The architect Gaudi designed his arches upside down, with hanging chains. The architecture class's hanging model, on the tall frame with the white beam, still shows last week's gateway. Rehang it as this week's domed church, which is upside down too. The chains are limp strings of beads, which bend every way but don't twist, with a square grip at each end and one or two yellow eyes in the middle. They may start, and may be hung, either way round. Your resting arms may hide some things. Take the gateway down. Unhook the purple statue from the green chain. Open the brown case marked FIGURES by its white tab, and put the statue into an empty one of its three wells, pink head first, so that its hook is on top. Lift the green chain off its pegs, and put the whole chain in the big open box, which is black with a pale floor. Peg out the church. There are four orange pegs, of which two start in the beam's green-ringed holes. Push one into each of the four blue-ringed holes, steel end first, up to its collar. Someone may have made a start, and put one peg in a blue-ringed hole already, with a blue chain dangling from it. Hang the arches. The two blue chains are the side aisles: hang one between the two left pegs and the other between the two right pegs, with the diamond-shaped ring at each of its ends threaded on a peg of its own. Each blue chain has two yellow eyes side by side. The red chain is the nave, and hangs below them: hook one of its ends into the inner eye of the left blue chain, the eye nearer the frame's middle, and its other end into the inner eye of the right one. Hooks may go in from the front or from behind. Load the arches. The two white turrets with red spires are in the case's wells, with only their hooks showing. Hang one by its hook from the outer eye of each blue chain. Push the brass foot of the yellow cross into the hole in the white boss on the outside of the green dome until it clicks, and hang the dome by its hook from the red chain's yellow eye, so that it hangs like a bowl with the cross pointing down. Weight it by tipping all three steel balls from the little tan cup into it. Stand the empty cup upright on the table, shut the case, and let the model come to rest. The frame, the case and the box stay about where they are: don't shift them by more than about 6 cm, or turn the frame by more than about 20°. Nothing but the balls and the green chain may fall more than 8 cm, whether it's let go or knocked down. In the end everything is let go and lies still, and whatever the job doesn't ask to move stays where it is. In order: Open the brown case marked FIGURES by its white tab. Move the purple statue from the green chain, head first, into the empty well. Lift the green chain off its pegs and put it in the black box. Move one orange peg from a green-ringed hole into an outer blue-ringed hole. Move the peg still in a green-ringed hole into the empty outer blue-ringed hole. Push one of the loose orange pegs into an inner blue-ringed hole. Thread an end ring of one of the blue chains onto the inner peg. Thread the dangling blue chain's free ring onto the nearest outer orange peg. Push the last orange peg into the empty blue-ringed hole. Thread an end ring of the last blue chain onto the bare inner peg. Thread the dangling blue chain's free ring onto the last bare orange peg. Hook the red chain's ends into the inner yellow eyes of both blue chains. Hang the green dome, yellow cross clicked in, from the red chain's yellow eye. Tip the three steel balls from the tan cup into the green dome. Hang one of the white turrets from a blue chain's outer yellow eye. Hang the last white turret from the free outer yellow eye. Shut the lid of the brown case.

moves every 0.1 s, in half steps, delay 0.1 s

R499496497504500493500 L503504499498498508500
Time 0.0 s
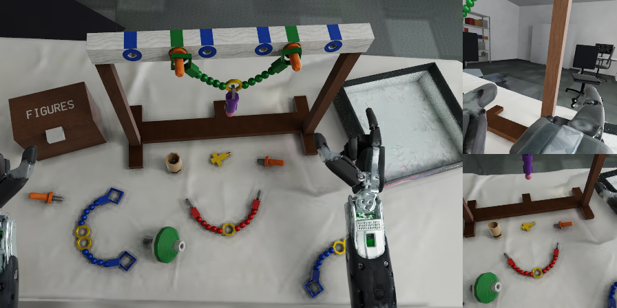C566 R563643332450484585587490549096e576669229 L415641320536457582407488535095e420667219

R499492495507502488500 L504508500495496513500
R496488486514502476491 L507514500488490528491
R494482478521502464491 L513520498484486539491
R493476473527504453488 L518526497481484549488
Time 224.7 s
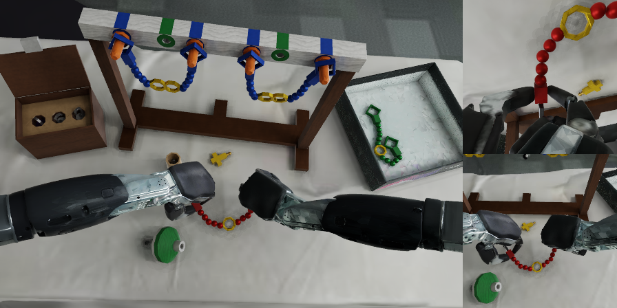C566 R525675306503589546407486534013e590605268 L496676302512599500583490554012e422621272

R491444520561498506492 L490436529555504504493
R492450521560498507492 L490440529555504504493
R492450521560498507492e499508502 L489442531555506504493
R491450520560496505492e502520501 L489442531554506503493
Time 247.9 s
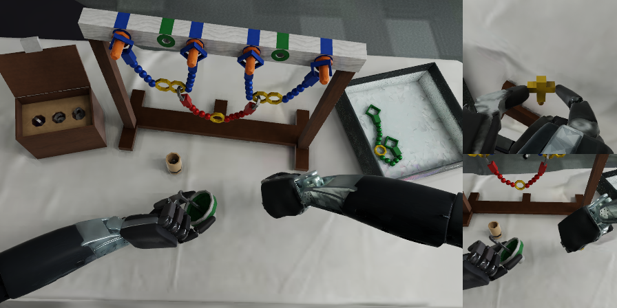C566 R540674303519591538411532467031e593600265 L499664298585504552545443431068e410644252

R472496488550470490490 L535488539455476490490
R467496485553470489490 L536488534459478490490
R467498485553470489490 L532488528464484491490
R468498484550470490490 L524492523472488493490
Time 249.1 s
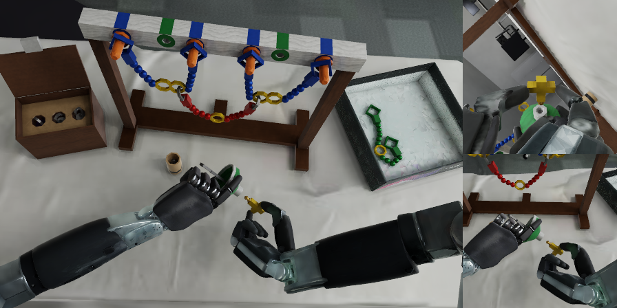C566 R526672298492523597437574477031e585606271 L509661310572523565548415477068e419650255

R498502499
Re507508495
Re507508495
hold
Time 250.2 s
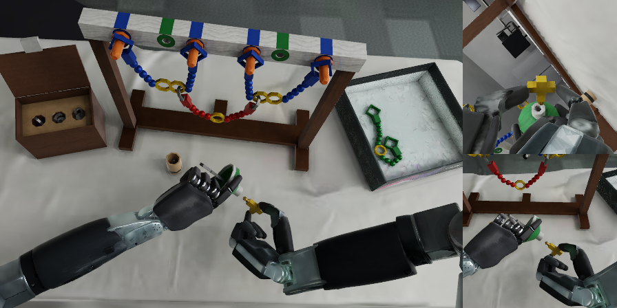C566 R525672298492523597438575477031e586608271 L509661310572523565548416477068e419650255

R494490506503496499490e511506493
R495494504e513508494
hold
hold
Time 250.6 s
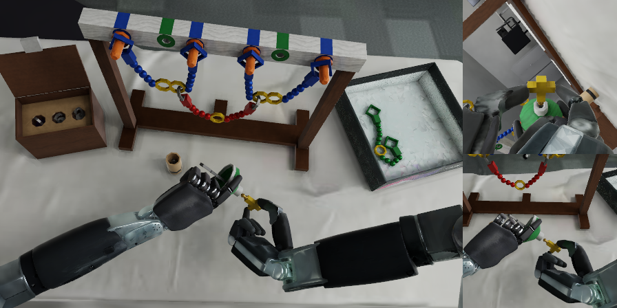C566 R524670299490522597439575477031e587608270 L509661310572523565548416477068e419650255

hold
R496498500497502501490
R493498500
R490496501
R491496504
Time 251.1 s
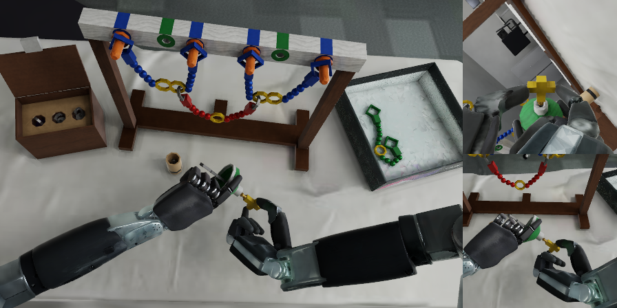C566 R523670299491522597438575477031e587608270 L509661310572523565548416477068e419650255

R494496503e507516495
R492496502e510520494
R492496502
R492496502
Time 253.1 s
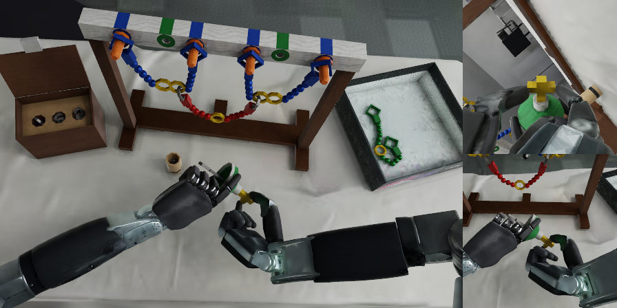C566 R520668302493523597439576477032e588614269 L509661310571523566549416477068e419650255

L505500496
L505500496
L505500496
R501500498 L505500496
R504502498 L503500495
R505502496 L503500495
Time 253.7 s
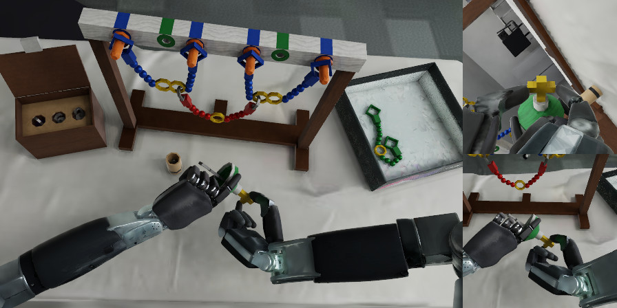C566 R520668302493523597439576477032e588615269 L509661310571524566549416478068e419650255

R505504496 L502500497
R506504497e513516489
R509506496e514518487
R506504497
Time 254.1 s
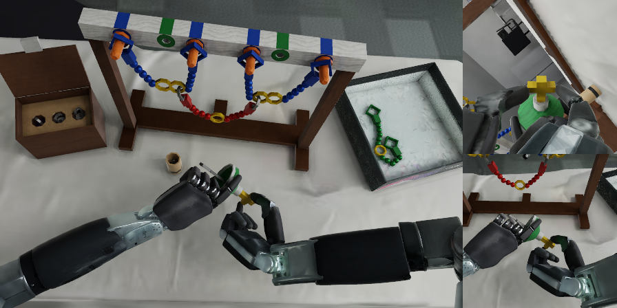C566 R521668301492523597439576477032e589616268 L509661310572524566549416477068e419650255

hold
hold
hold
R506504497
R512506495
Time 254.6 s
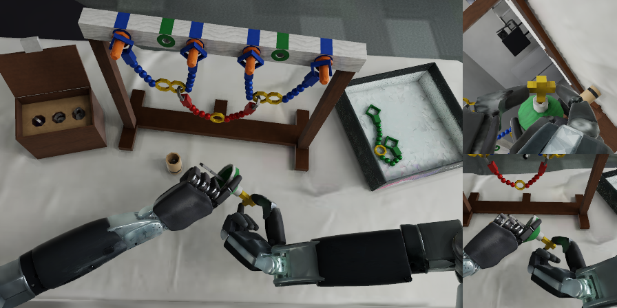C566 R521669301492523597439576477032e590617267 L509661310572524565548416477068e419650255

R512506495
R512504495
R506502497e510510490
Re508512491
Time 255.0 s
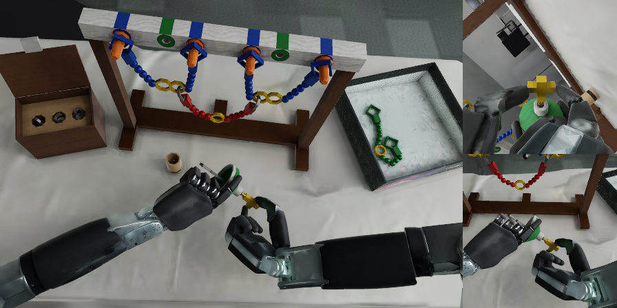C566 R523670300492523597439576477032e592617266 L509661310572523565548415477068e419650255

hold
hold
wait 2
R498496503
R495494504502498504490
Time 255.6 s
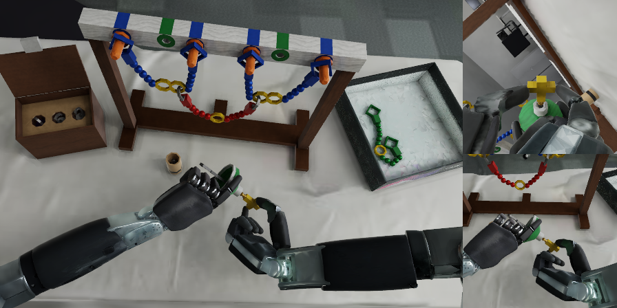C566 R523670300492523597439576477032e592618265 L509661310572523565548415477068e419650255

R492492507
R489492507
R487492506e498514499
R487490506e499518497
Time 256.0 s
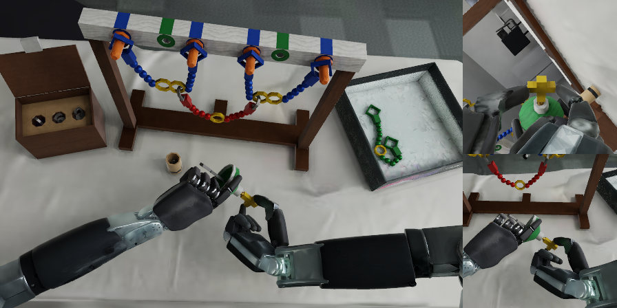C566 R522669301491522597438575477032e592618265 L509661310572523565548415477068e419650255

R490494506
R490494506
R490492506
R490490506
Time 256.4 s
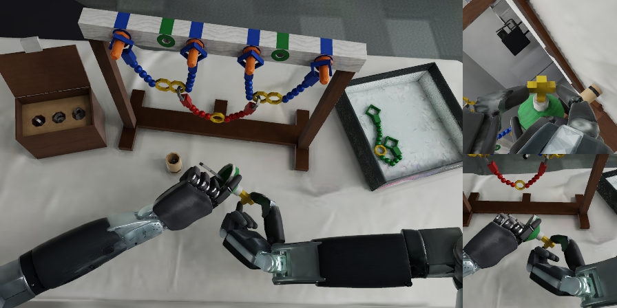C566 R521668302492523597439576477032e592621265 L509661310572523566548415477068e419650255

R491492504
R492492502e498510499 L504502498
R492492502e499510497 L505502496
R492494502 L503502495
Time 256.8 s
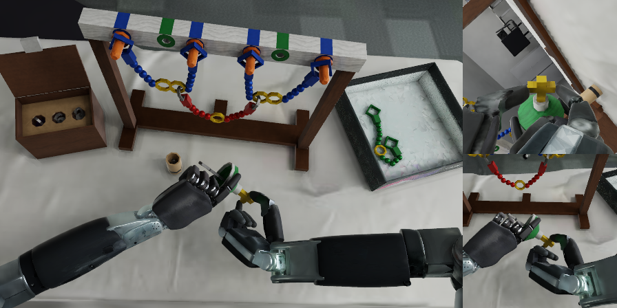C566 R520668302492523597439576477032e592621265 L509661310571523566548415477068e419650255

R492494502 L503502495
R492492502 L505502496
R493492500 L505500496
R493492500 L503500495
R493492500 L503502495
R493492500 L505502496
R493492500 L505500496
R493492500 L503502495
R493492500 L503502495
R493492500502500501505 L505500496
R493492500 L505500496
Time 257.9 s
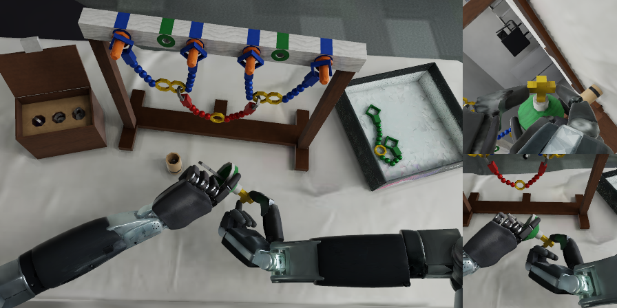C566 R520668302493523597439576477032e592622265 L509661310571523566548415477068e419650255

R492494502 L503502495
R492494502 L503502495
R493494500 L503502495
R493494500502498504514 L506502494
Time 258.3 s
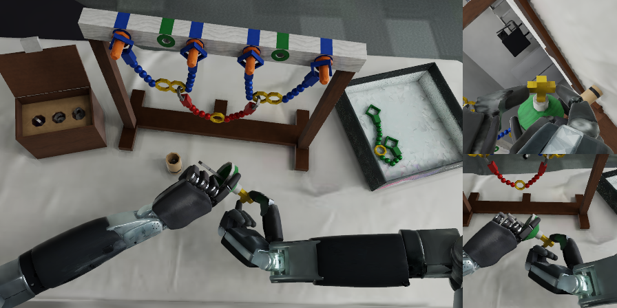C566 R520668302493523597439576477032e592622265 L509661311571523566549416477068e419650255

R493494500 L506502494
R493492500502498504494 L505502496
R495494501501498503491 L503502495
R495494501 L503502495
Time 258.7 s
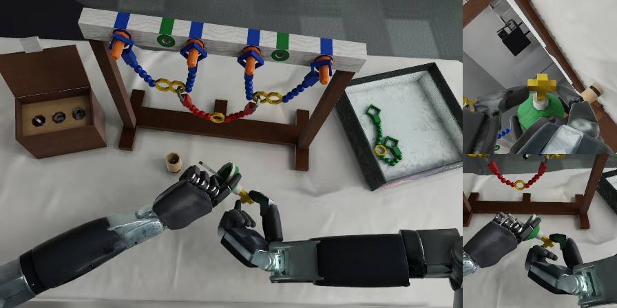C566 R520667302492523597439576477033e592622265 L509661310571523566548415477068e419650255

R495494501 L503500495
R495494501 L502500497
R496494502 L502502497
R500498500 L503502495
R502500497 L503500495
R505500496 L502502497
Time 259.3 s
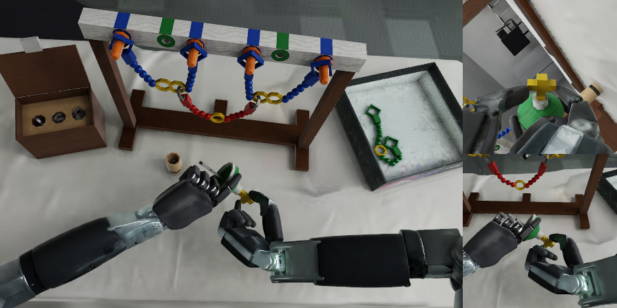C566 R520667302491523597439575477032e592622265 L509661310571523566548415477068e419650255

R506502497
R504502498500500500495
R503502499501502498495e503510495
Re503510495
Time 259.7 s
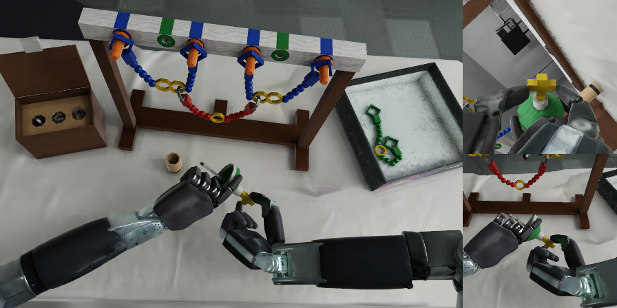C566 R520667301491522597438575477032e592622264 L509660310572523565548415477068e420650255

hold
hold
R499500502500500500490
hold
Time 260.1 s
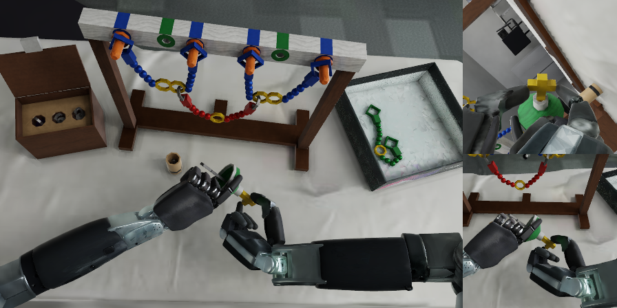C566 R521668301492522597438576477032e593623264 L509661310572523565548415477068e420650255

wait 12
R503500499
R505502496
R506504497
R509506496
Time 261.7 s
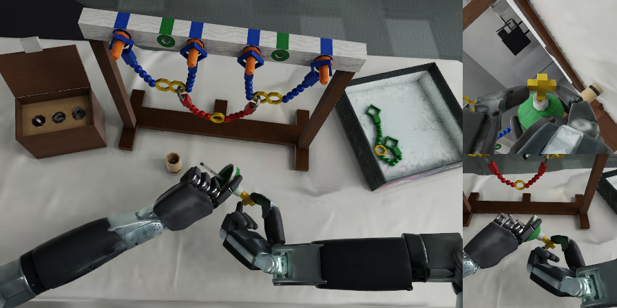C566 R521668301491522597438575477032e593623264 L509661310572523565548415477068e420650255

R506504497
R504502498e507508492
Re506508494
hold
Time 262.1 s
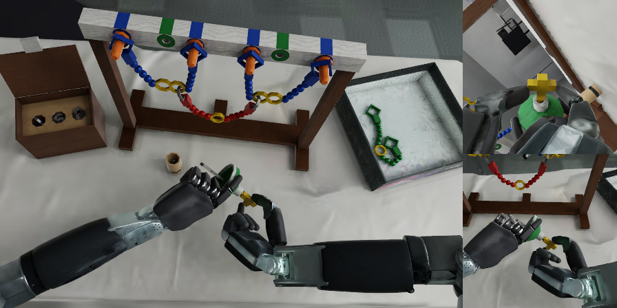C566 R521668301492522597438575477032e594623263 L509661310572523565548415477068e420650255

hold
hold
R507506495
R511510493
R512510491
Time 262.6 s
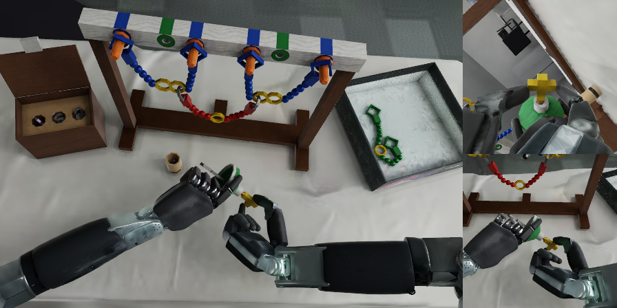C566 R522669301492522597438576478032e594624262 L509661310572523565548415477068e420650255

R509510489
R504508493
R502504497
hold
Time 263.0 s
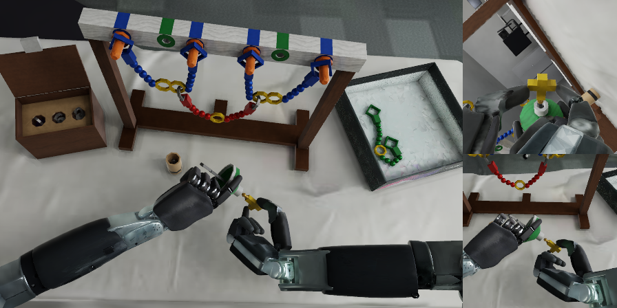C566 R524670300492522597438576478032e595624261 L509661310572523565548415477068e420650255

hold
R498502496
R498502496
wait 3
R497500501500498500490
R493498505502496501490
R489496507503496499490
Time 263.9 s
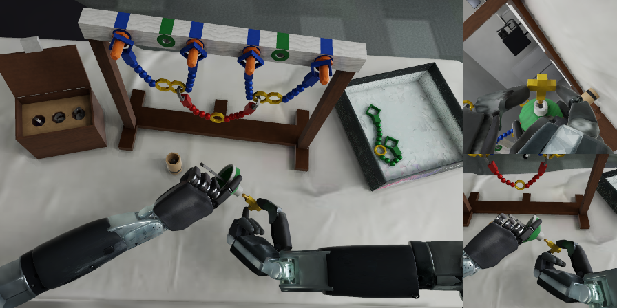C566 R524670299491522597439576477032e595624262 L509661310572523565548415477068e420650255

R489494507503496499490
R489492507
R489492507
R487492506
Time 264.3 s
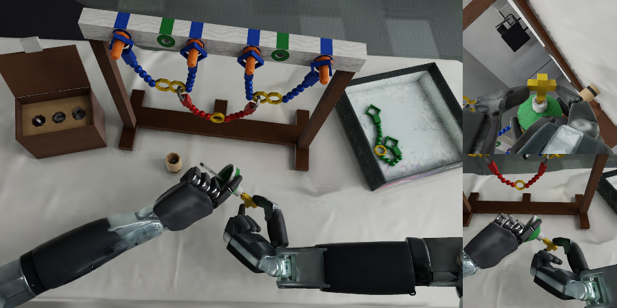C566 R522669301489520597439576477032e594624263 L509661310572523565548415477068e420650255

R486490508e495512501
R487490506e496512500
R488494505
R488492505
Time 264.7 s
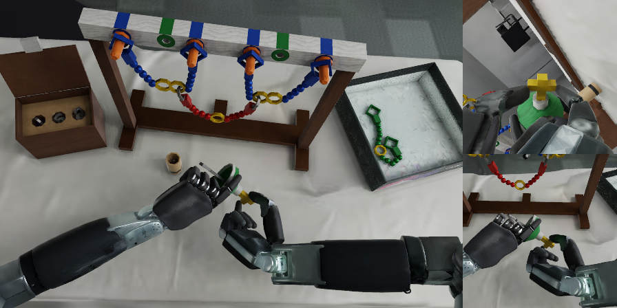C566 R520668302490521597440577477032e593625263 L509661310571523566549416477068e419650255

R486490504 L504498498
R488490505 L505498496
R489490503 L506498494
R490492501 L506500494
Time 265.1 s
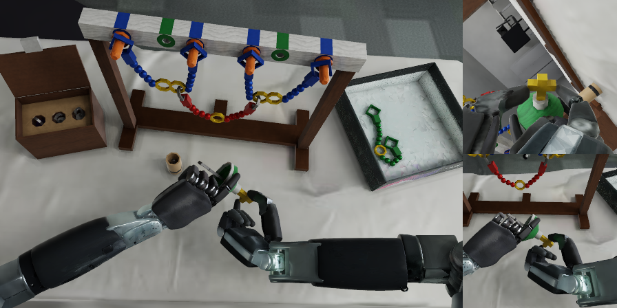C566 R519668303490521597440577477032e592625263 L508661311571524566549416478068e419650255

R490492501 L506500494
R490492501 L507498492
R490490501 L507498492
R490490501 L507498492
R490492501 L507498492
R494494499 L507500492
R498496496 L507500492
R503498495 L507498492
R506502494 L506500494
R506504494 L505500496
R506504494 L504500498
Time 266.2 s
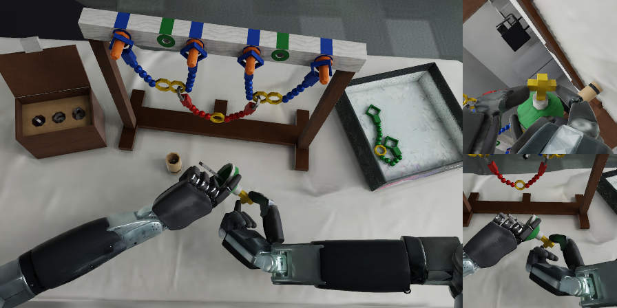C566 R520668302489520597439576477032e593625263 L509661310572523566549416477068e419650255

R504502498
hold
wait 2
R503502499
R505504499
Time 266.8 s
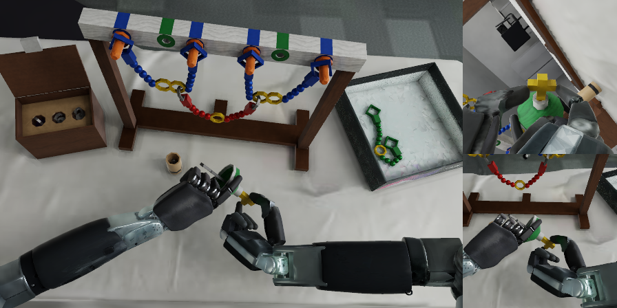C566 R520668301489520597439576477032e594625262 L509661310572524565548416477068e419650255

R504504498
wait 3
R496498502
R494494503
R493492505
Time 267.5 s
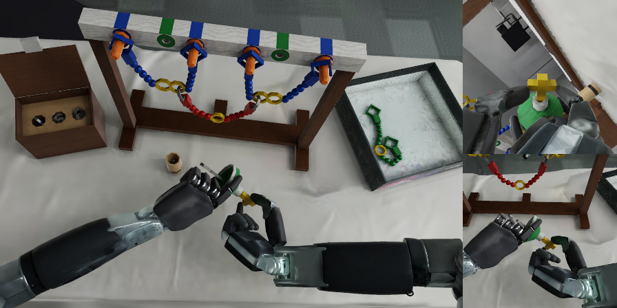C566 R521668301489520597439576477032e594625262 L509661310572524565548416477068e419650255

R492492507
R492492507
R490490506
R490490506
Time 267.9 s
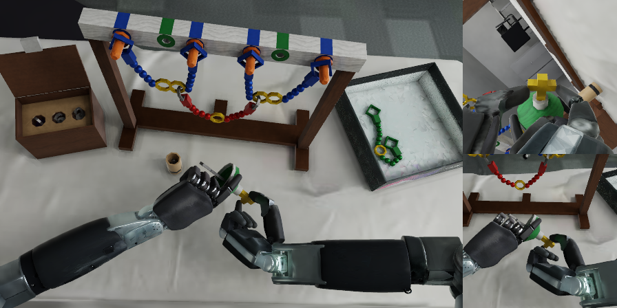C566 R520668302490521597440576477032e593625263 L509661310572523566548415477068e420650255

R488488505
R491490504 L502502497
R491490504 L503502495
R492490502 L503502495
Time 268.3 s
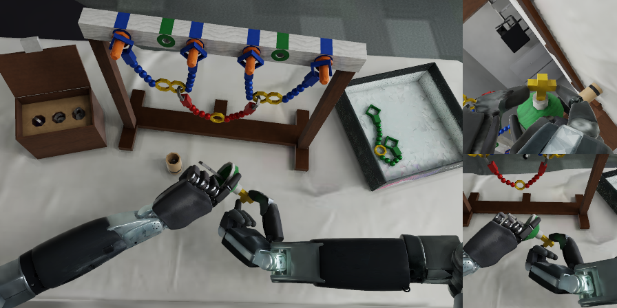C566 R520667302490522597440577477032e593625263 L509660311571523566548415477068e419650255

R492490502 L503502495
R492490502 L503502495
R492490502 L503502495
R492490502 L503502495
R492490502 L503502495
R491488504 L503502495
R491486504 L503502495
R493484505 L503502495
R493482505 L504502493
R493482505 L504504493
R491484504 L504504493
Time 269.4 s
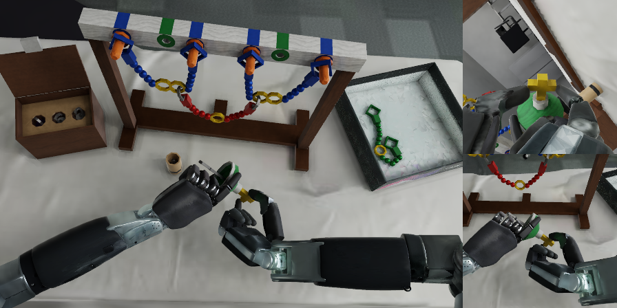C566 R520667303490522597440577476032e593624263 L509660311571523566548415477068e419650255

R491486504 L503506495
R491486504 L503506495
R491486504 L504506493
R491486504 L504506493
R491486504 L503506495
R491486504 L503506495
R494490503 L504506493
R496494500 L504506493
R498498499 L503506495
R500502496 L503506495
R501506494 L503506495
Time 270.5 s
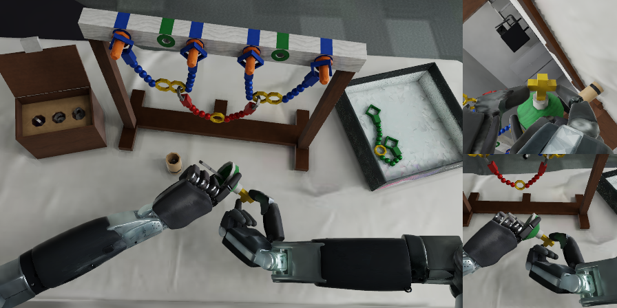C566 R520667302489521597440576477032e593624263 L509660310571523566548415477068e419650255

R503508495 L502504497
R503506495 L502502497
R505506496
R504504498
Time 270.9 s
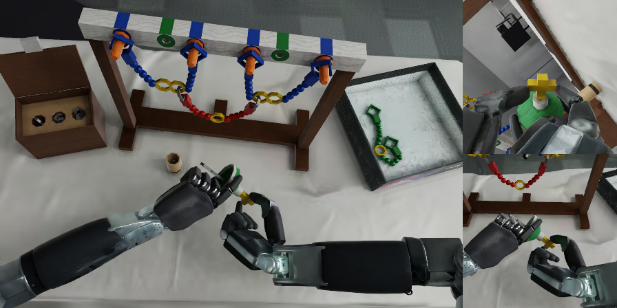C566 R521668301489520597439576477032e594625262 L509661310572524565548416477068e420650255

hold
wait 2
R509506496
R517512491
R519514490
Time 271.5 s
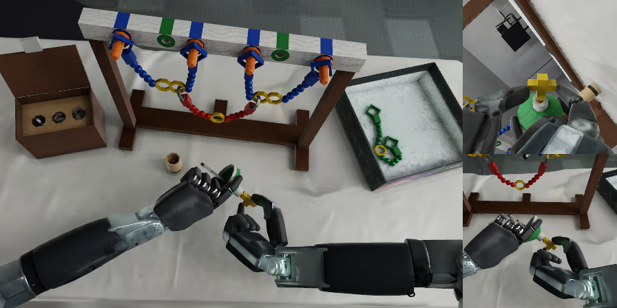C566 R522670300489520597439576477032e595625261 L509661310572524565548415477068e420650255

R518510492
R509504496
hold
hold
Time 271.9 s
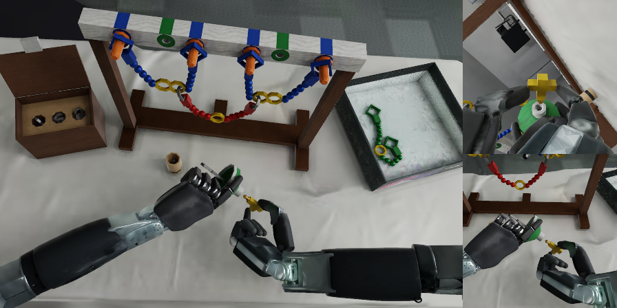C566 R525671299489521597439576477032e597624260 L509661310572523565548415477068e420650255

hold
R495492504
R492486507
R489486507
R490490506
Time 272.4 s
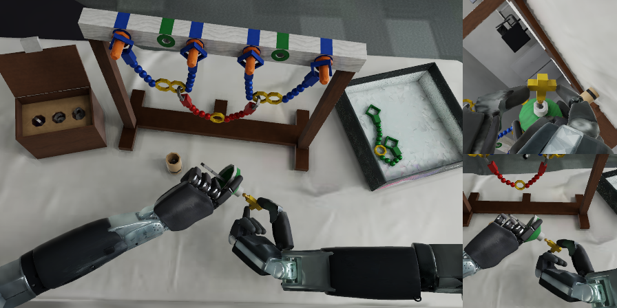C566 R524670300489520597439576477032e596624260 L509661310572523565548415477068e420650255

R490490506
R489490507
R488490509
R486488508
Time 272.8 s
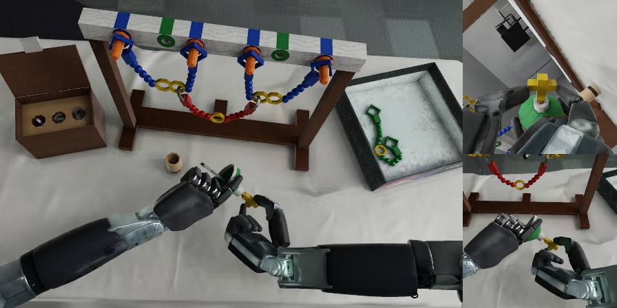C566 R522668301489521597439576477032e595624262 L509661310572523565548415477068e420650255

R488486509
R491486508
R492486507
R492486507
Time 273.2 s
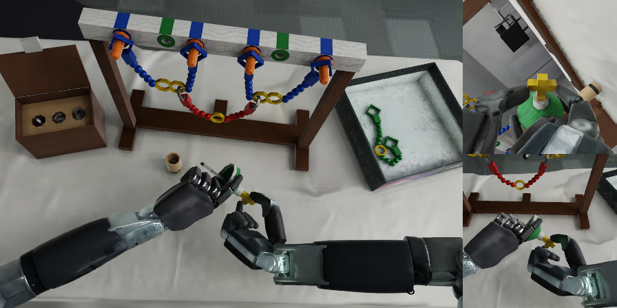C566 R521667302489522597440576476032e594624263 L509660310572523565548415477068e420650255

R492488507
R493490505
R494490503
R494490503
R495490504
R495490504
R494490503
R494490503 L501504498
R496494502 L501504498
R500498500
hold
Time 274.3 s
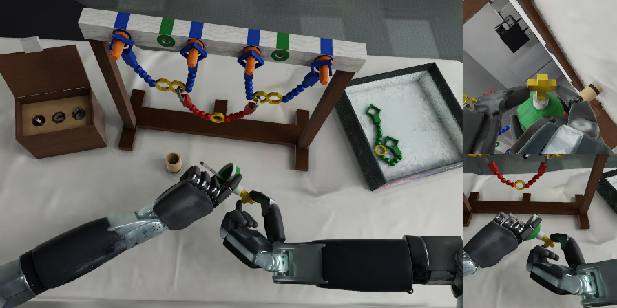C566 R520667302489522597440576476032e594624263 L509660310572523566548415477068e420650255

hold
R499496502
R499496502
R499496502
R499496502
R499494502
R499496502
R499496502500500500508
R499496502
R499496502
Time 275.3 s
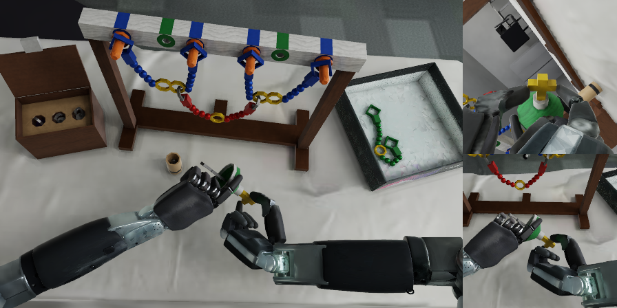C566 R520667302489521597440576476032e594624263 L509660310572523565548415477068e420650255

R499496502
R499496502
R499496502
R499496502
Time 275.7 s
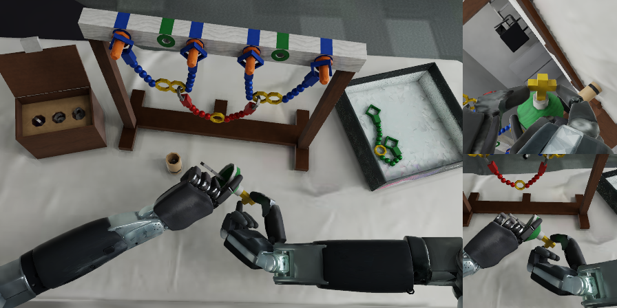C566 R520667302489522597440576476032e594624263 L509660310572523566548415477068e420650255

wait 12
R500502500
R500506500
R500508500
R501510498
R501508498
R501508498
R501508498
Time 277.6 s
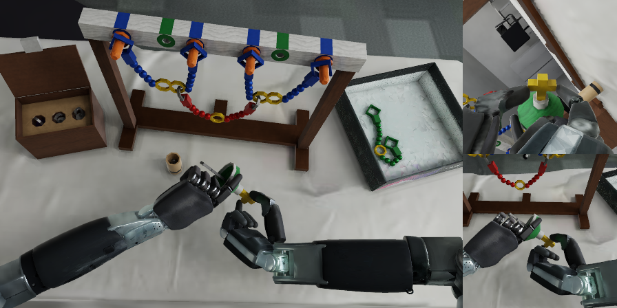C566 R520667302489521597439576477032e594624263 L509660310572523566548415477068e420650255

R501506498
R501506498
R501506498
R501506498
R502506497
R502508497498500499490
R502508497
R502510497498500499506
R502510497
R502512497499500497514
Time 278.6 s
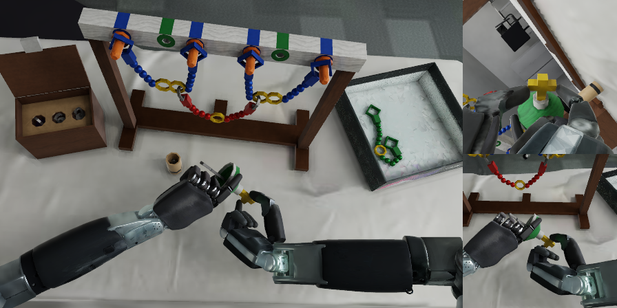C566 R520667302489521597439576477032e594624263 L509660310572523566548415477068e420650255

R503512495
R503512495498500499494
R503514495497500498491
R504514493 L500496500
